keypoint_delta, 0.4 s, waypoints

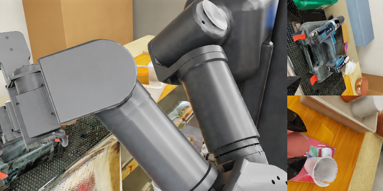R 146 461 1369, -69 73 4, 6 1 100, 52. L -258 317 475, -50 59 63, 80 2 61, 105. Camera 804, 0 45 89, 100 0 0

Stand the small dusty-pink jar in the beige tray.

R500412501501499541496498459
